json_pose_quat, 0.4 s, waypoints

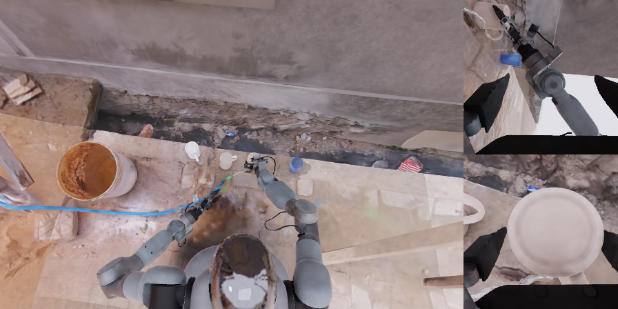R 705 -91 105, 71 20 -67, 26 -97 -1, 92. L 429 98 286, 68 -73 -6, 9 0 100, 91. Camera 75 22 1609, 40 1 -92, 3 -100 0
{"right": {"position": [0.705, -0.091, 0.105], "rotation": [0.058, -0.907, -0.119, -0.401], "gripper": 0.092}, "left": {"position": [0.429, 0.098, 0.286], "rotation": [0.646, 0.667, 0.289, 0.232], "gripper": 0.091}}

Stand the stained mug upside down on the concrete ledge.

{"right": {"position": [0.681, -0.099, 0.147], "rotation": [0.058, -0.907, -0.119, -0.400]}, "left": {"gripper": 0.092}}
